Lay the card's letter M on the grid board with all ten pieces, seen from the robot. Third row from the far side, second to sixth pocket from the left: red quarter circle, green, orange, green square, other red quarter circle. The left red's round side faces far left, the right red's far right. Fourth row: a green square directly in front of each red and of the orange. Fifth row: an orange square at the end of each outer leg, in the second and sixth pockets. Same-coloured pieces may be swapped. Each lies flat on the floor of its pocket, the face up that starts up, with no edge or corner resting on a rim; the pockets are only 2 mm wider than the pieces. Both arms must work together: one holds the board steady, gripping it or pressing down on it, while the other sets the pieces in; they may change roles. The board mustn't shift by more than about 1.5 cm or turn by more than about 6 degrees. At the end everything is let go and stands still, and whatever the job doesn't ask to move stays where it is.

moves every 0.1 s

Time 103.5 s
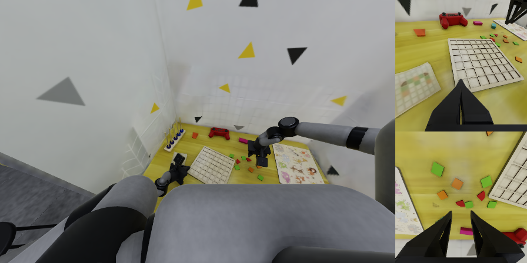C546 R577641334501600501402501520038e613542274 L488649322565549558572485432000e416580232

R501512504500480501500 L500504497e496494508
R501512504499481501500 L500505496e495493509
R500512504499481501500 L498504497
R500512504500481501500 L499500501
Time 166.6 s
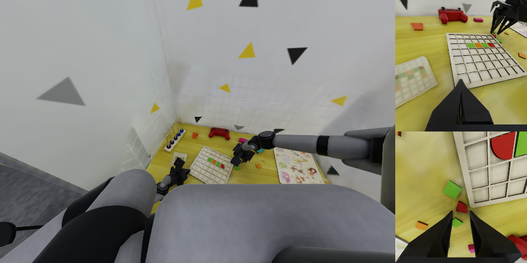C546 R563657337500600500428500569035e607550281 L488655320565549558572485432000e415580235

R499508500
R500505500
R500502501
R500501500500500500483
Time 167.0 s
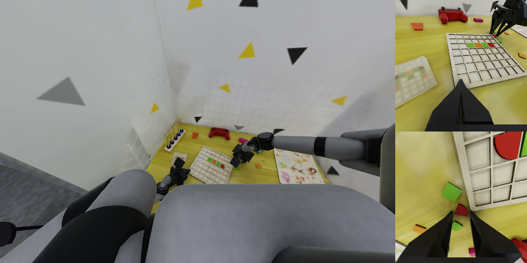C546 R563658337500600500428500569031e607551281 L488655320565549558572485432000e415580235

R500501500500500500483
R501501499499500500491
R501501499499500500495
R501501499500501500495
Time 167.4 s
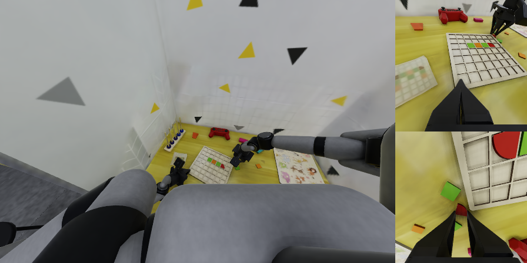C546 R563658337500600501428500569023e606551281 L488655320565549558572485432000e415580235

R500501499500501500495
R500496498499500500505
R500492499
R497486501500504499500
R493481502501508498500
R484480505502513497500
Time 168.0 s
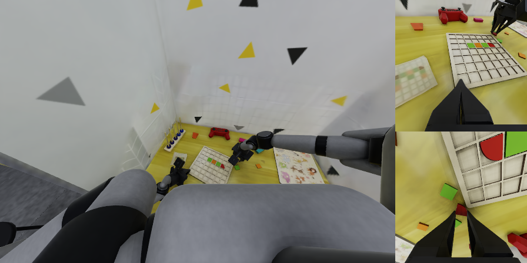C546 R561654338502600501434501575023e606551281 L488655320565549558572485432000e415580235

R479484505502516496500
R475489504501517496500
R467490503502516498500
R466492504502516498500
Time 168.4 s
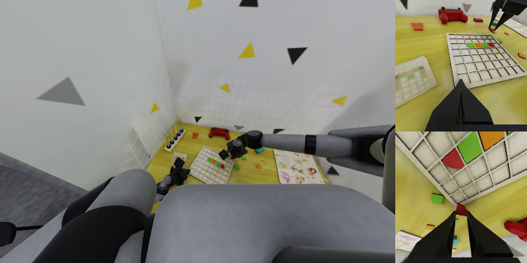C546 R553650340509600503456501590023e603554285 L488655320565549558572485432000e415580235

R468494502502516497500
R468495502502516498500
R467497500502515498500
R467499500503515498500
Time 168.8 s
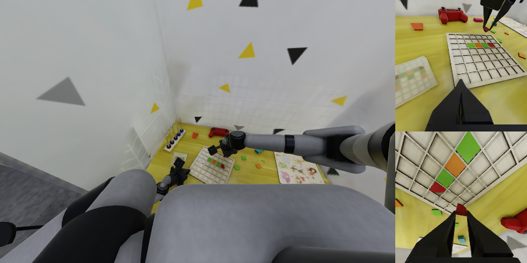C546 R541649341514599504480499598023e594560291 L488655320565549558572485432000e415580235

R467499501504515497500
R471501502503516497500
R469500502504516497500
R469501502505516497500
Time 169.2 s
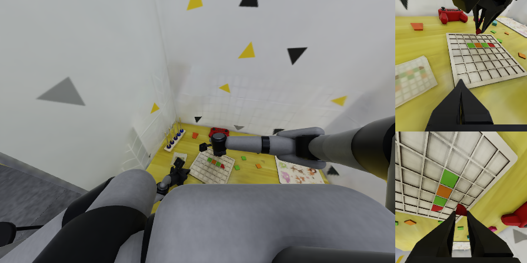C546 R531649343520598506504493600023e581567297 L488655320565549558572485432000e415580235

R470502500504514498500
R479501499502509499500
R484502499502507499500
R487503499503508499500
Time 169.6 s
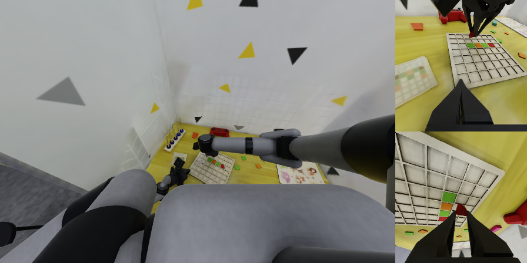C546 R524651342523597506518490598023e570571299 L488655320565549558572485432000e416579235

R486503498502507499500
R487499499502505499500 L498501499
R490495502502503500500 L499501497
R491495500 L500500496
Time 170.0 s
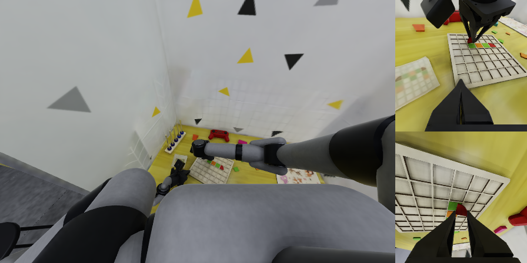C546 R519653344524597506524488596023e563572300 L487655324564548559573486433000e419579236

R493498500 L501501496
R496499501 L502501497
R496499502 L502501497
R495500502 L502501497
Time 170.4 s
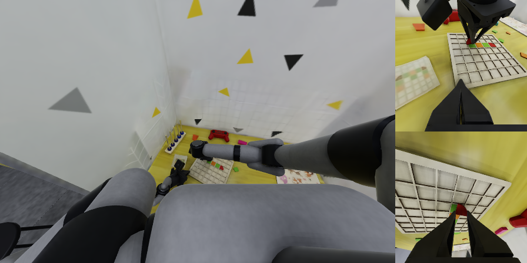C546 R517654343524597506524489596023e561573300 L487655324564549559573486433000e419579236

R497499502 L502501497
R498497502 L502501497
R500497504 L502501497
R499497504 L502501497
R500497503 L502501497
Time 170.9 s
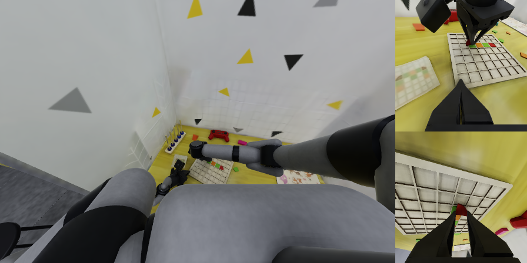C546 R516654343524597506524488596023e560574300 L487655324564549559573486433000e419579236

R500497503 L502501497
R500497502 L502501497
R500497502 L502501497
R500498502 L502501497
R500498501 L502501497
R500498501 L502501497
L502501497
L502501497
R497500500500502500500 L502501497
R494501500500504500500 L502501497
R493500500500504500500 L502501497
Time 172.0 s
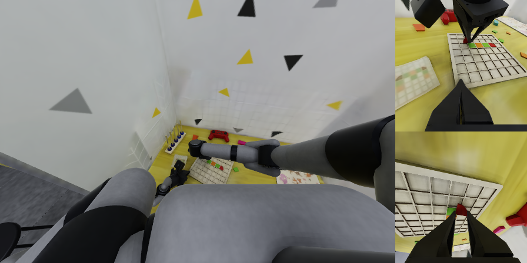C546 R516654346525597508526485595023e559574300 L487656324564549559573486433000e419579236

R493502495 L501501497
R493502497 L501501497
R496503497 L501501498
R497501497 L502501498
